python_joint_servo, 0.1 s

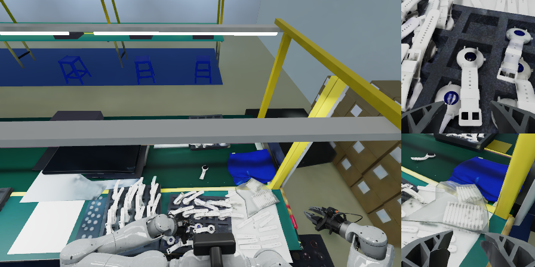R joints -146 -46 170 -101 33 26 78, 257 -511 273, 72 39 -57, 49 -87 3, 32. L joints 27 -12 12 -131 -43 20 -17, 250 64 77, 14 -68 -72, -98 -19 0, 40. Camera -82 51 1178, 71 -3 -71, -3 -100 1
right.servo_j([-2.551, -0.798, 2.970, -1.759, 0.581, 0.446, 1.364])
right.gripper.move(0.032)
left.servo_j([0.477, -0.212, 0.209, -2.288, -0.749, 0.348, -0.296])
left.gripper.move(0.040)

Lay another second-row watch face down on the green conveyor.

left.servo_j([0.480, -0.204, 0.218, -2.295, -0.749, 0.343, -0.286])
